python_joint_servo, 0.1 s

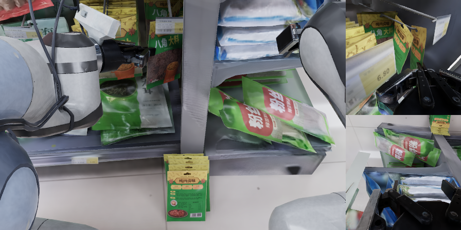R joints 3 -70 1 -148 -3 106 2, 289 -252 667, 47 -3 -88, -3 100 -4, 88. L joints -14 -24 3 -151 -95 140 -73, 483 50 520, 50 -77 -40, -77 -60 21, 4. Camera -212 59 1130, 62 -6 -78, -10 -100 0
right.servo_j([0.060, -1.226, 0.009, -2.577, -0.049, 1.843, 0.032])
right.gripper.move(0.088)
left.servo_j([-0.252, -0.413, 0.052, -2.642, -1.658, 2.440, -1.268])
left.gripper.move(0.004)

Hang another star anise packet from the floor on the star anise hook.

left.servo_j([-0.275, -0.393, -0.002, -2.634, -1.843, 2.544, -1.176])
left.gripper.move(0.000)
